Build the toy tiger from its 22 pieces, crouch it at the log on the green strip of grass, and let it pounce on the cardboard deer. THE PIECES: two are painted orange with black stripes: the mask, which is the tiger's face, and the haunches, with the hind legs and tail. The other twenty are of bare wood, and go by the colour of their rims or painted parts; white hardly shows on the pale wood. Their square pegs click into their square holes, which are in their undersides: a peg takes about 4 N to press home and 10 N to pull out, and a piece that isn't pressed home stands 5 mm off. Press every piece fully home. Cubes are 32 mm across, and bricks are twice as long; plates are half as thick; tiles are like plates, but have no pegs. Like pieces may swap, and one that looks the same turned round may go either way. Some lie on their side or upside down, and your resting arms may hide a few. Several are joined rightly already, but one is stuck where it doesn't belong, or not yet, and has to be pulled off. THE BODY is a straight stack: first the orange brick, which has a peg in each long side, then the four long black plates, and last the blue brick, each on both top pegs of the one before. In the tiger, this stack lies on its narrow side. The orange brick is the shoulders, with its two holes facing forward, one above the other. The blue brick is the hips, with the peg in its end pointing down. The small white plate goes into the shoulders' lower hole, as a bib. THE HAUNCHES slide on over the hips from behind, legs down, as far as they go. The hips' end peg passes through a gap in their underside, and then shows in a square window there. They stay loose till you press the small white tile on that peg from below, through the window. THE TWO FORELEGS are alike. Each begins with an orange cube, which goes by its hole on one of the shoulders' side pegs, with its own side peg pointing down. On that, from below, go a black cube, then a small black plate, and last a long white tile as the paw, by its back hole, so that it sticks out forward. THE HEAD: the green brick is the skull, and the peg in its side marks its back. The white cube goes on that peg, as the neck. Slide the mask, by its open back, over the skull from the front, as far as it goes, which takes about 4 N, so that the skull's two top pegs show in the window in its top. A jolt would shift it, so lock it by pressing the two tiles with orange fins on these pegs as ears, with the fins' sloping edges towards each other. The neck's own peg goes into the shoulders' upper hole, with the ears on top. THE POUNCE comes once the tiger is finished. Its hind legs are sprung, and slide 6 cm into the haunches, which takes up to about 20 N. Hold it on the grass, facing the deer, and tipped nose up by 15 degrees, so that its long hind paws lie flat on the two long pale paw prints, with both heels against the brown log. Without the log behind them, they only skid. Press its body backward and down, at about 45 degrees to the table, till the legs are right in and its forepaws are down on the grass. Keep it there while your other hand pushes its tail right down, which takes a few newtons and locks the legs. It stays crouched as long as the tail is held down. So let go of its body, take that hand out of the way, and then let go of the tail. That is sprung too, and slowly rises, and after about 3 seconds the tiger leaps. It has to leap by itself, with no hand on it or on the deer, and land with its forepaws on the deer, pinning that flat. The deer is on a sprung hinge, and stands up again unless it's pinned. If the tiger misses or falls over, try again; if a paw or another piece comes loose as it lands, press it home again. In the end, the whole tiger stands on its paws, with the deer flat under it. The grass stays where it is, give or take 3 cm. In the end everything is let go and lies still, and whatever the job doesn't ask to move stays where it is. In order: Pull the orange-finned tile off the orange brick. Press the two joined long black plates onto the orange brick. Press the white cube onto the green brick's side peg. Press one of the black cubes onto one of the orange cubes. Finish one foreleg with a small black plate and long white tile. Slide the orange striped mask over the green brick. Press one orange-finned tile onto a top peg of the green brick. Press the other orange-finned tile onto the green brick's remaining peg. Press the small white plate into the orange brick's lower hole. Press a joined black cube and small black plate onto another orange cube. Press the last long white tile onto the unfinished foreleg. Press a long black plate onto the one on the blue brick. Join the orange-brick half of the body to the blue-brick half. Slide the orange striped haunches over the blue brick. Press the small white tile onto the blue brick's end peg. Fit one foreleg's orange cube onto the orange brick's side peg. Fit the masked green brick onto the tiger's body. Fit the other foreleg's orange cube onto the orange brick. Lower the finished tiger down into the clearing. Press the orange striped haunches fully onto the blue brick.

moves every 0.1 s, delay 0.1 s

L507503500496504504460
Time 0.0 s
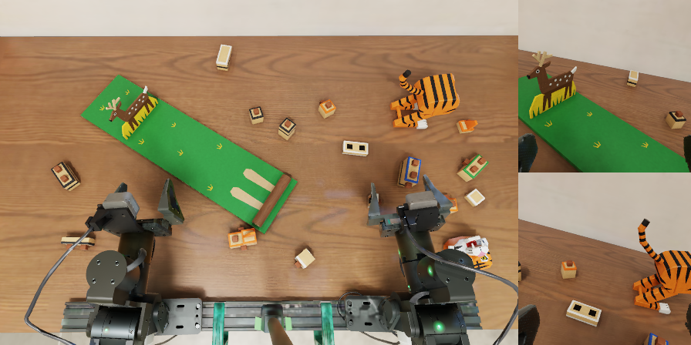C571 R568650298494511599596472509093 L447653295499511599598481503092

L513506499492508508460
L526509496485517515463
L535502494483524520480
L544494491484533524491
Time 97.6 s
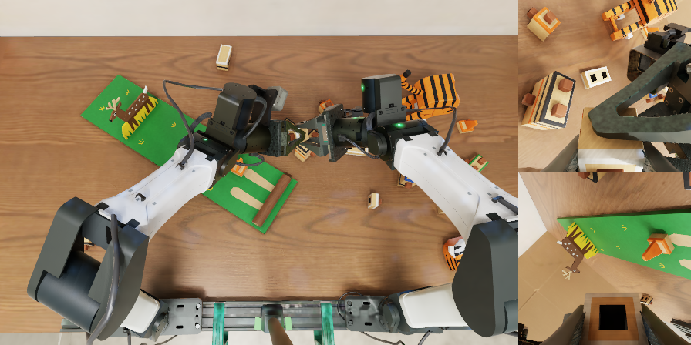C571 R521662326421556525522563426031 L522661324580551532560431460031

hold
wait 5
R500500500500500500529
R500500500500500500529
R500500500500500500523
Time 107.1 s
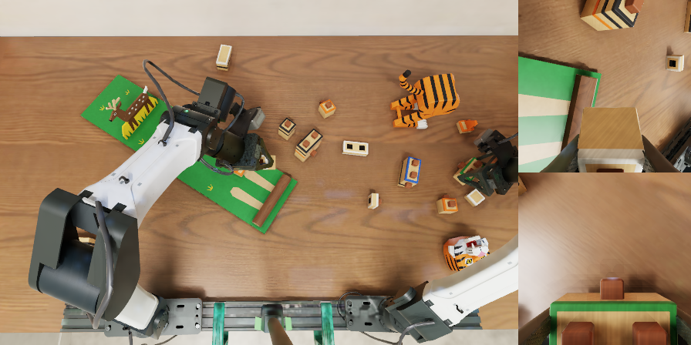C571 R629690319463588530571506570063 L503671310564577498575437479031

R451410512516494497490 L479493480489508500490
R441422502514494501490 L482491482490507499490
R437431494513494503490 L486491485492506498490
R435435490513493503490 L488491488493504498490
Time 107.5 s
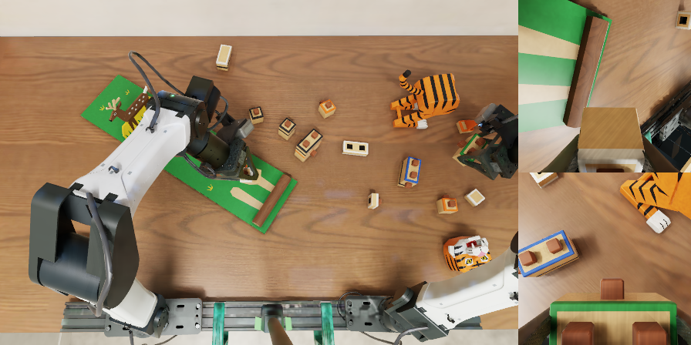C571 R613665322464585538566495575063 L496668301561577480576436485031

R430440488514492505490 L491493491495503498490
R425446487515490506490 L493494494496502498490
R419459488515488509490 L495497497497501498490
R416469490515486512490 L497500499
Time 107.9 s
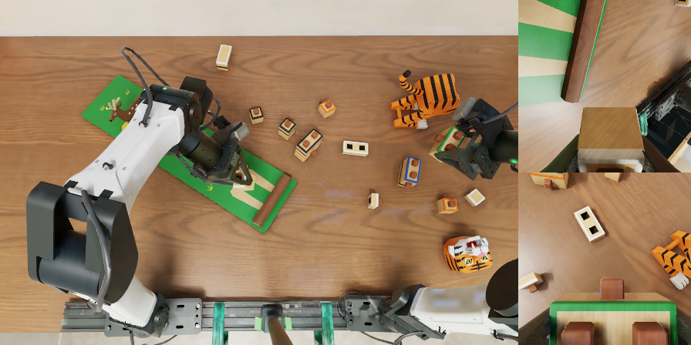C571 R590650317456580542557488582063 L493665298560575473575435486031

R415479488514484514490 L498501500
R415483484512483516490
R416492483511481518490
R418498484510480519490
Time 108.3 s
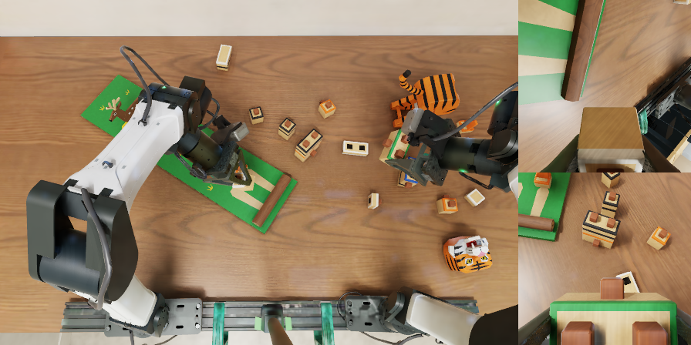C571 R562648314440569541540482590063 L493665298561575473574434485031

R428513492506483517490
R438522499502486515490
R446529500499489514490
R450538498495489512490
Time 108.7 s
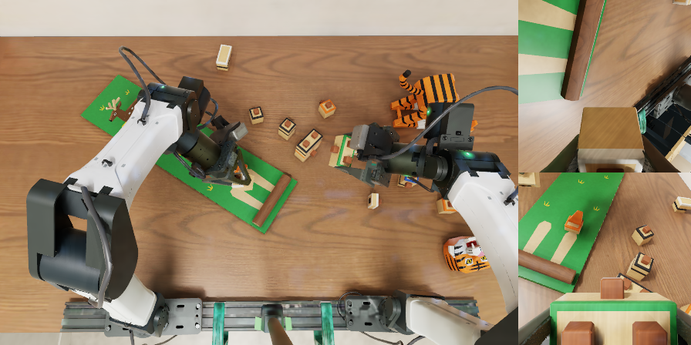C571 R536657315422554533522474594063 L493665298561574472574434487031

R451539489494489511490
R451537484494489511490
R454532476494489510490
R458529471493490509490
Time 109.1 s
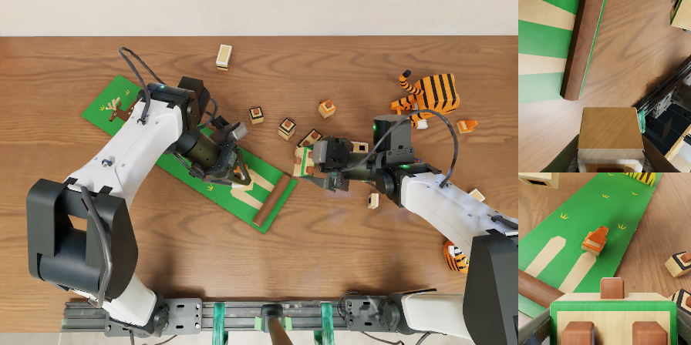C571 R519672312414546522511475596063 L493665298562574472574434487031

R464522469493491508490
R469518469493491508490
R473505476494493506490
R475495481494495504490
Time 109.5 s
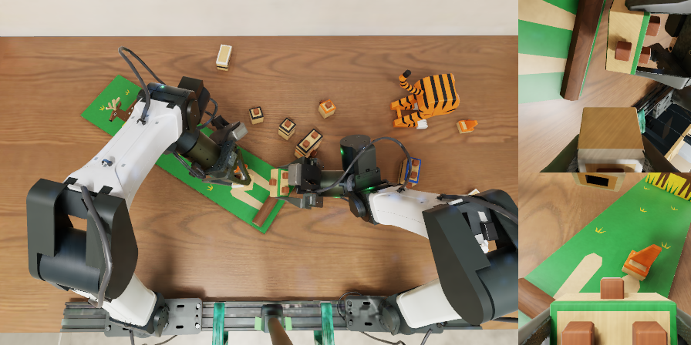C571 R509679303410542513504478597063 L493665298562574472574434487031

R479485491496497503490
R484481498498499503490
R491482504
R494482507503501502490
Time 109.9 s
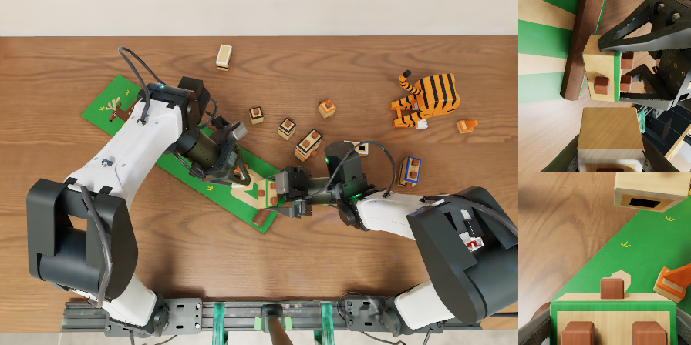C571 R503680298409541506499485599063 L493665298562574472574434487031

R495482508504501502490
R495481508505501503490
R496481508505501503490
R496481508506500503490
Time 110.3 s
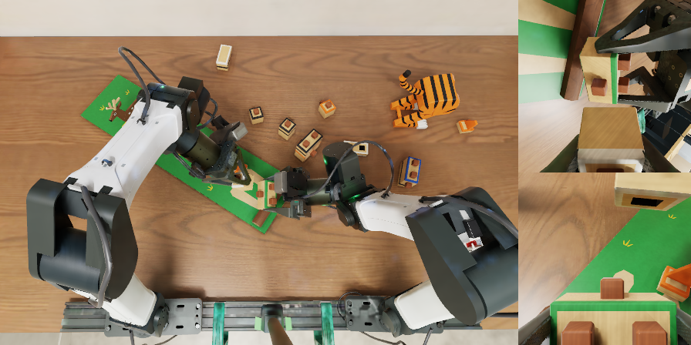C571 R503680298409542506500487599063 L493665298562574472574434487031

R496481508506500503490
R496481508506500503490
R496481508506500503490
R496481508506500503490
R496481508506500503490
R497483507505500502490
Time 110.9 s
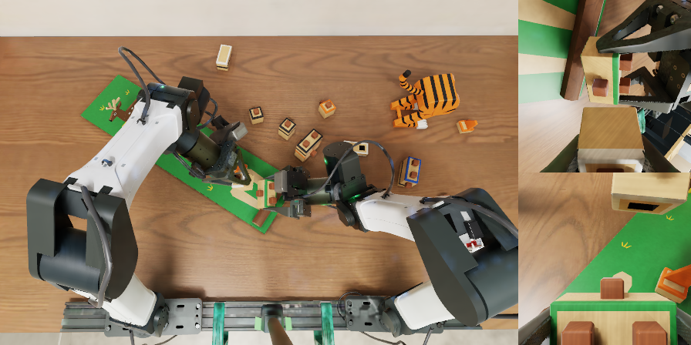C571 R503679298409541506501486599063 L493665298562574472574434487031

R497488506504500502490
R498493504
R499497502
R499498502
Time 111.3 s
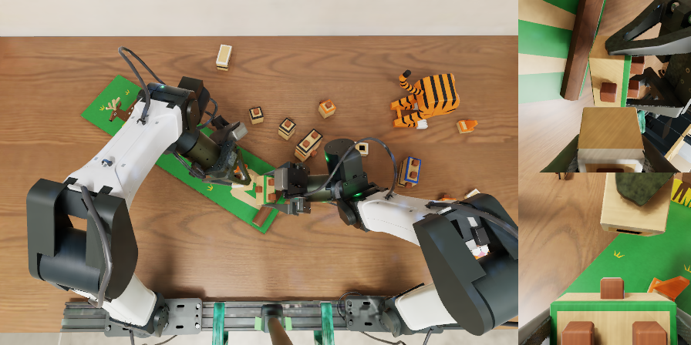C571 R502676300408539508501483598063 L493665298562574472574434487031

R499498502
R499498502
R499498502
R499498502
R499498502
R499498502
R499498502
R499498502
R499498502
R499498501
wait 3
R498498501
R496497501501500499490
R494495502
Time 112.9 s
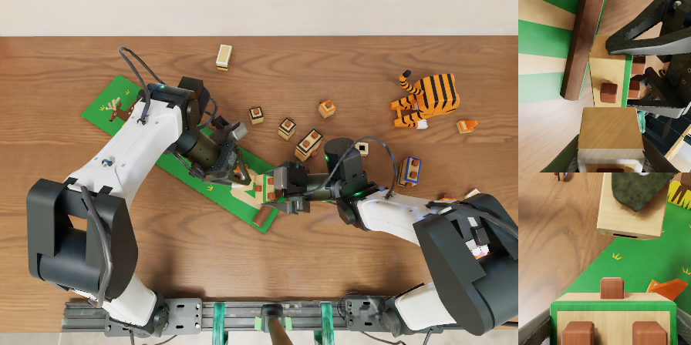C571 R502675300408539508501482598063 L493665298562574472574434487031

R493495502502501499490
R494494501
R494494501
R495492502
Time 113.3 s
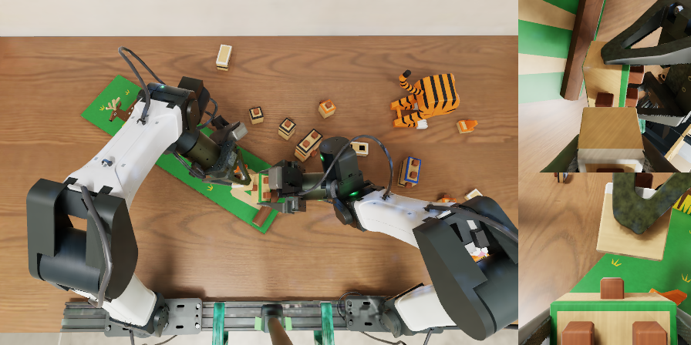C571 R499674300408539508500481598063 L493665298562574472574434487031

R495493502
R496493501 L500501499
R495492500500500500490 L501501499
R496492501 L501502499
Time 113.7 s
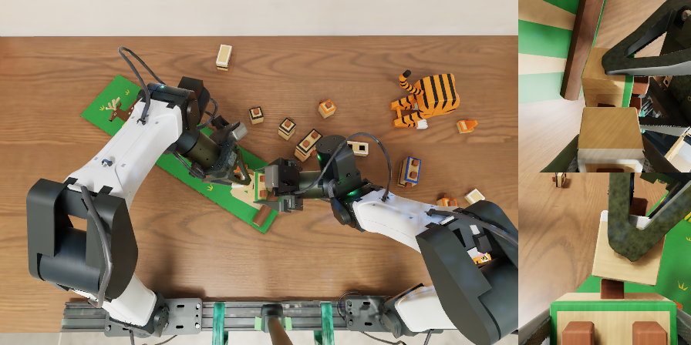C571 R497671300408539509500480598063 L493665298561574472574434487031

R496492501501499501490 L501502499
R496492501 L501502499
R497492501 L501502499
R497492501 L501502499
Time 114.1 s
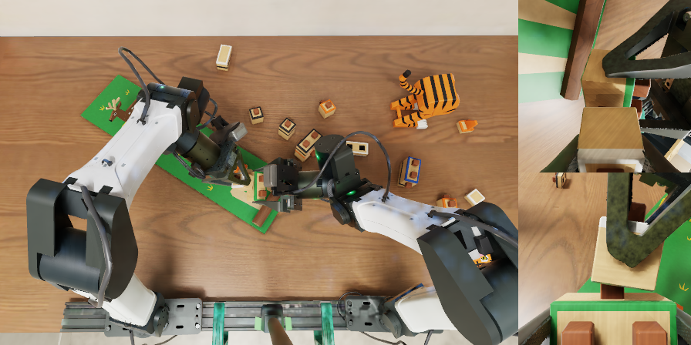C571 R497671300409540508501481598063 L492666298561574472574434487031

R497492501 L501501498
R497491501
R497491502
R497491502
R497491502
R497491502
R497491502
R497491502
R497491502
R497491502
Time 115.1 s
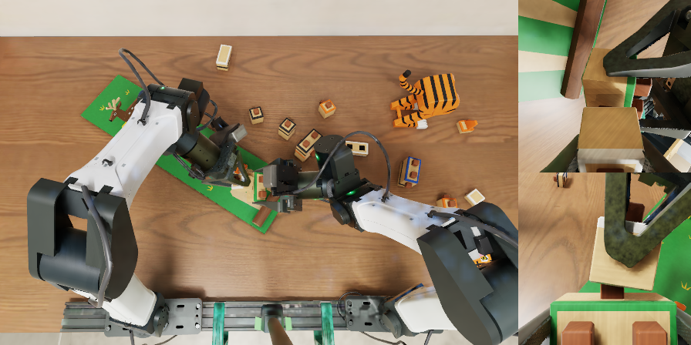C571 R497671300409540508500481598063 L492666298561574472574434488031

R497492501
R497492501
R497492501
R498492501
R497494498 L502498501501500499490
R497496495500499501490 L504496502501500498490
R498492500501500502490 L502499500500500499490
R499488505503500502490 L500503497498501501490
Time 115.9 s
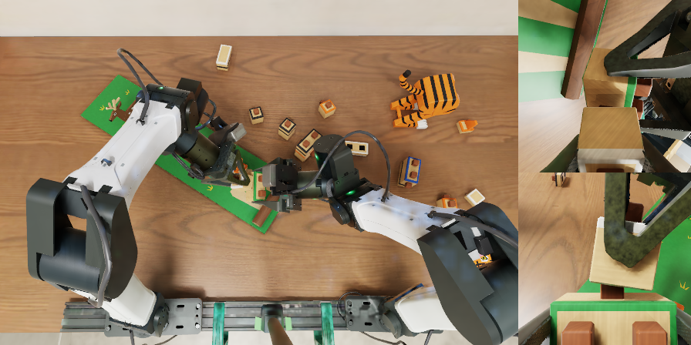C571 R497671300409540509501481598063 L492666298562573472574433488031

R500484509504501503490 L497506495497501503490
R501480513506502503490 L495510494497501504490
R502477517507503504490 L494513493496501505490
R501474518508503504490 L492515492495502507490
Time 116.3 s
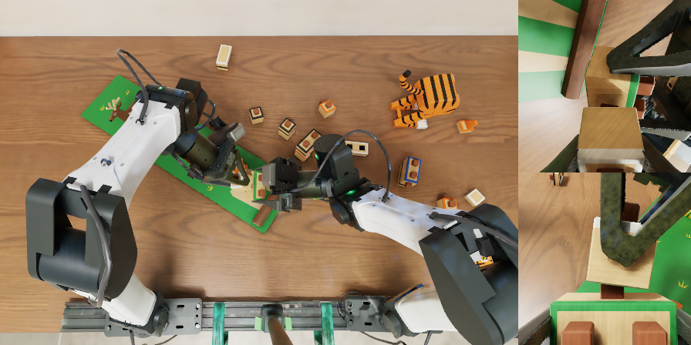C571 R497671300409541509502481598063 L492666298562573472573433489031

R501477516506504507490 L492514492495502507490
R500477516504505510490 L493514493496502507490
R500479515503506512490 L493514492495502507490
R501483513500507514490 L494517490494502509490
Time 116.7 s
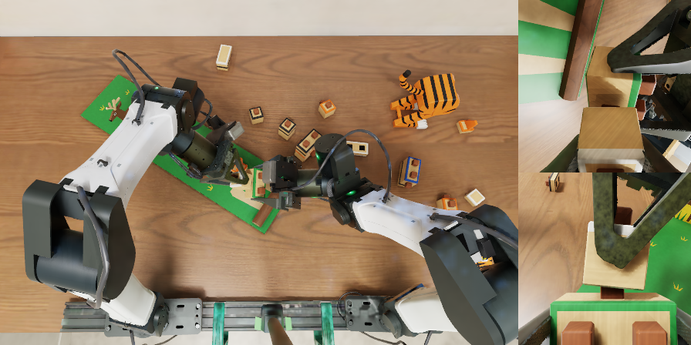C571 R496669302408537512506482598063 L492664299564572474572431487031

R500489508497506514490 L497517491494502508490
R499492505495506513490 L499514492494501507490
R497496497494502509490 L504508495496501504490
R495504488493498504490 L508503498498501501490
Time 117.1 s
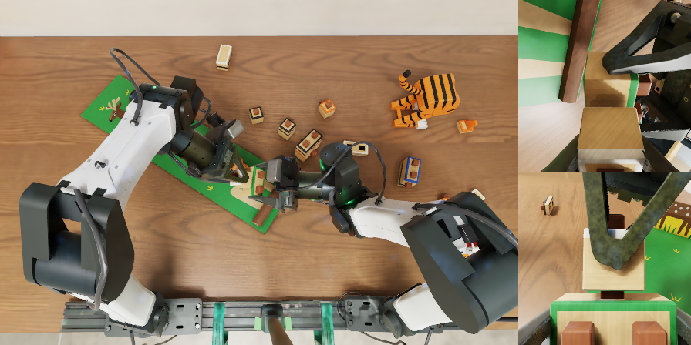C571 R496668302405526515512488599063 L492664299565572475571431487031

R495500490497497502490 L508504498498502501490
R493496490500496502490 L507506496498503502490
R490489490504494504490 L508508495497503502490
R487481489506492505490 L510510493496504502490
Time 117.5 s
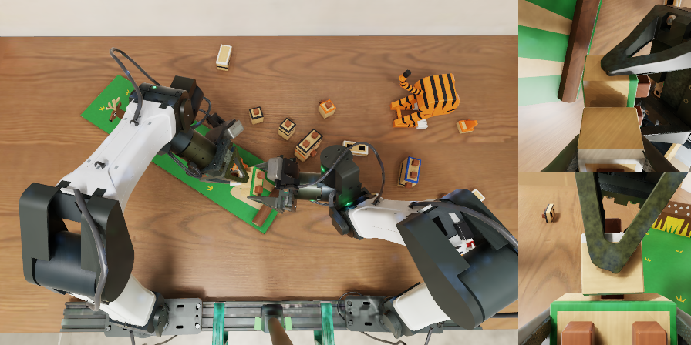C571 R495668301404525514512491599063 L492664299565572475571431487031

R485474488508490507490 L511512492496504502490
R482466487511488509490 L512514491495505502490
R483467488510489508490 L512513492496504501490
R484468488510489508490 L512513492496504501490
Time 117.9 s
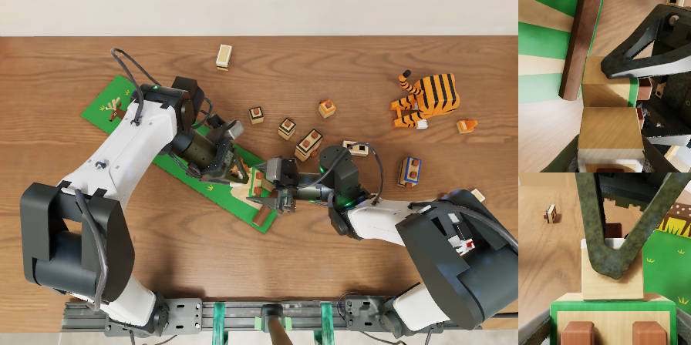C571 R495668301404525514512491599063 L492664298564572474572432487031

R490481491506493505490 L510509495497503501490
R495493494503496502490 L508504498498502500490
R500504495500499500490 L506501500499502500490
R505514496497502497490 L504498501500501500490
R507517496496503497490 L503497502
R508520496495503496490 L503497503
R508520496495503496490 L504497504
R508520496495503496490 L504497504
R508520496495503496490 L504497504
R508520496495503496490 L503497504
R508520496495503496490 L504497504
R508520496495503496490 L504497504
R508519496495503496490 L503497504
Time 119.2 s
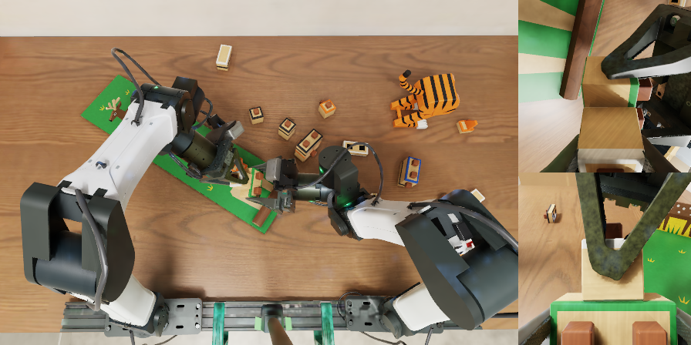C571 R495668301404526514512492599063 L492665298563573474573432488031

R507518496496503496490 L503496504
R505517496496502497490 L502495505
R505516497496502497490 L502495505
R505516497496502497490 L502494506
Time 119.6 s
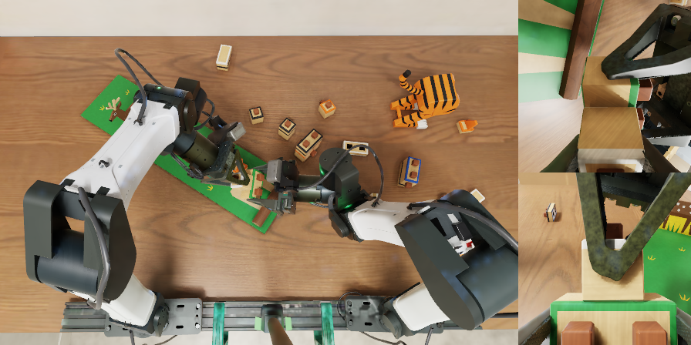C571 R495668300404526514512492599063 L492665298563573473573432487031

R505516497496502497490 L502494506
R505516497496502496490 L502494506
R505516497496502496490 L502495506
R505516498496502497490 L501494506
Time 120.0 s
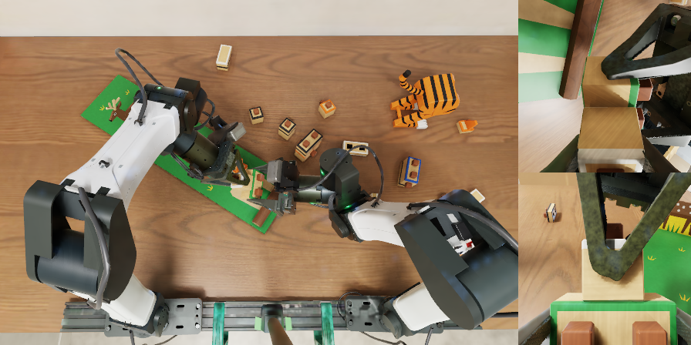C571 R495668300404525514513492599063 L492665298563573473573432487031

R505516498496502497490 L501494506
R505516497496502496490 L502495506
R505517497495502496490 L502495505
R505516497496502496490 L502495505
R505516497496502496490 L502495505
R505516497496502496490 L502495505
R505516497495502496490 L502495505
R505516497495502496490 L502495505
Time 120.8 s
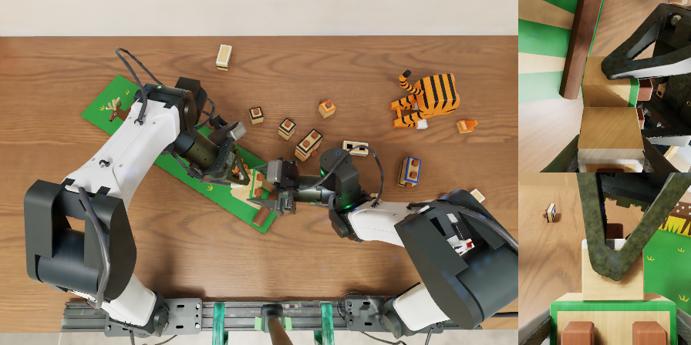C571 R495668300404525515513491599063 L492665298563573472573433487031

R505515497496501497490 L501495505
R505515497496501497490 L501495505502498498490
R504515496496501497490 L502495504502498498490
R504515496496501497490 L502495503
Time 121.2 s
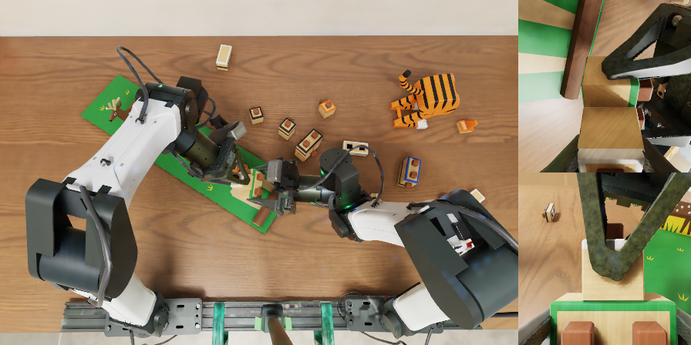C571 R495668301404525515513491599063 L492665298562573472573433487031

R504516496496501497529 L502495502
R504516496495501497529 L502495502
R504515496496501497523 L502495502
R503513497496501497500 L500496501
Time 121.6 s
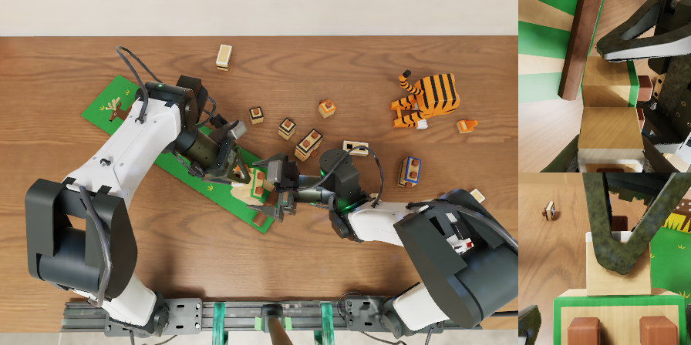C571 R495669300405526515513492599091 L493665299563573472573433488031

R503512497496501497500 L500497501
R503512497497500497500 L500497500
R503511497497500498500 L500498500
R503510497 L499498500
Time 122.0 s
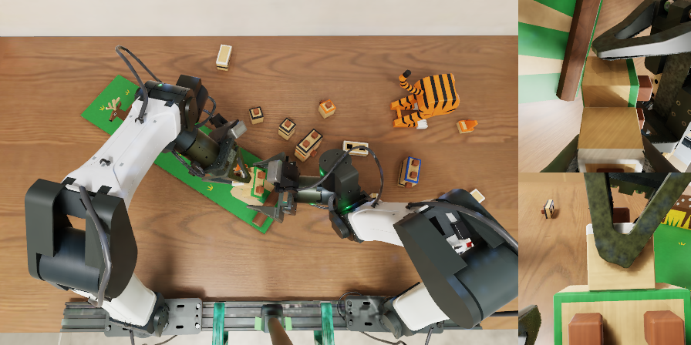C571 R496670300405527515514493599091 L493664299563573473573432489031

R514507495498500498500 L499498500
R524504493498500498500 L499498500
R543498503498505497500 L496501498499496503490
R553488513501508498500 L492504496496492508490
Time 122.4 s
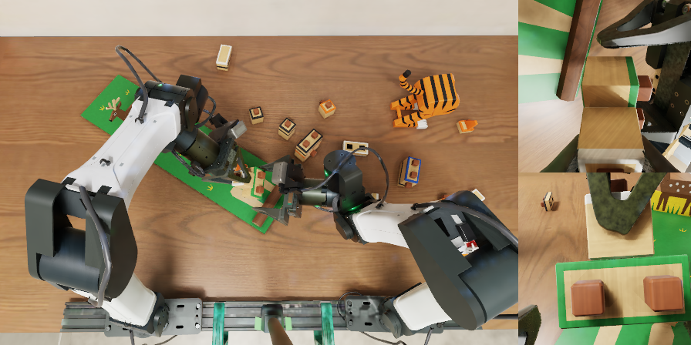C571 R502673300407532517517498598091 L493664299563573473573432489031

R560487528502515496500 L484510491490483516490
R562491536501519493500 L477516486485475522490
R565493539500522491468 L470521481481467528490
R569488544502524490468 L465524480479461531490
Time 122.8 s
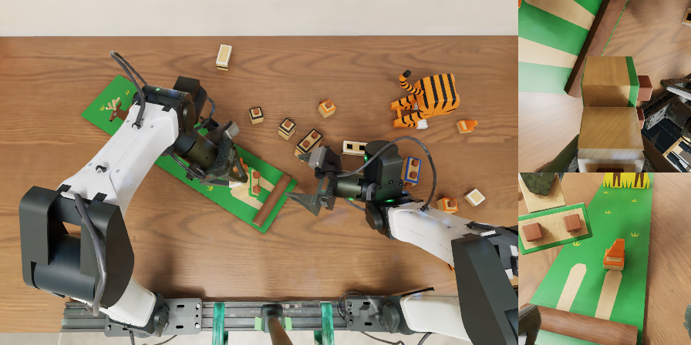C571 R524672310415541534539504592075 L489667298557579477582444511031

R574484540503526488485 L461526481479456533490
R578485533501526487500 L459526482480453533490
R581486523499526486500 L459525482483453532490
R584487516498526486500 L459523483486453531490
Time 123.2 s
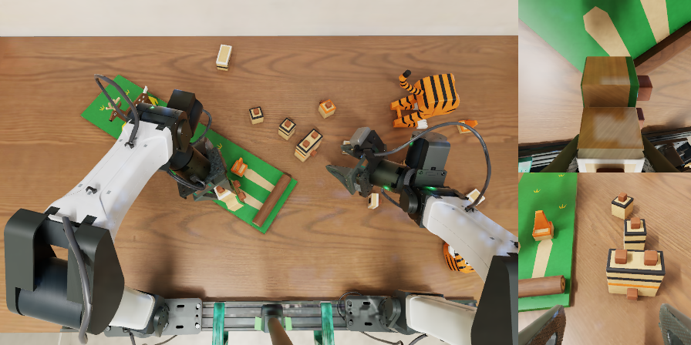C571 R546671318432551552562504578060 L482672294543588481582470549031

R584491505497525486500 L461524485489457528490
R584495498496525486500 L463526486491461525490
R581502488493524487500 L471532488493472518490
R580506481491523487500 L477536489495482513490
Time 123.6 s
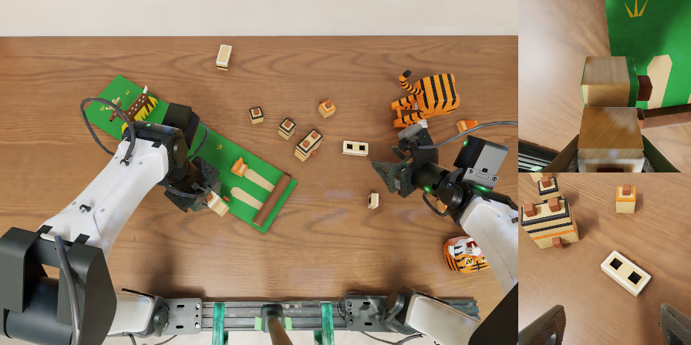C571 R573671318456564563584503555060 L475678292529595487560493580031

R577508472490522488500 L483533489496490509490
R574508466489522488500 L485530487495494508490
R566508460488520490500 L486523486495496507490
R559506457488519491500 L487517487495498506490
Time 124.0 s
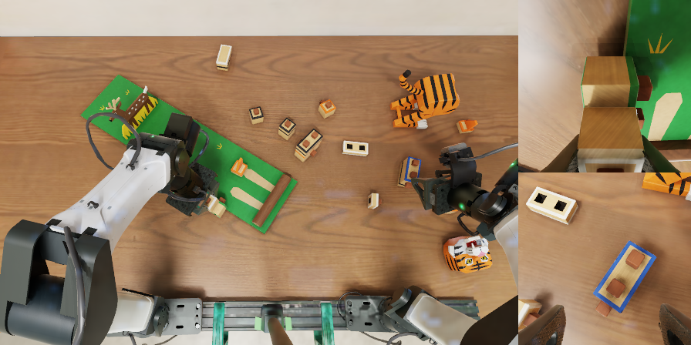C571 R600678304482579559597503526060 L474686292526596489551496586031

R549505458489516493500 L488513488496499506490
R542504459489514494500 L488512489496499505490
R530508475492509495500 L488512489497499505490
R522513489495505495500 L488512489497499505490
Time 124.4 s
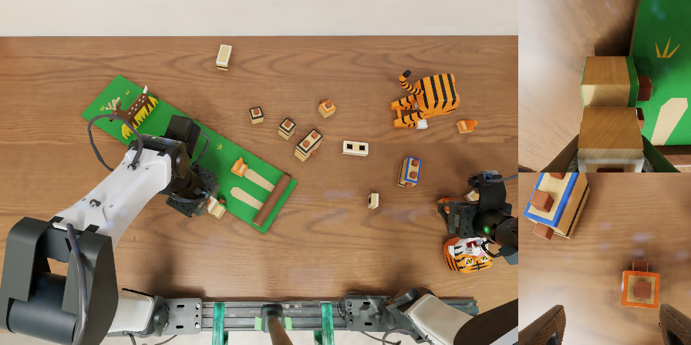C571 R611681292493586550600503508060 L473686292526596489551496586031

R512515500498502497500 L488512488496499505490
R505518501 L488511488496499505490
R498515499497501502500 L488511488496499505490
R494513496497501504500 L488511488496499506490
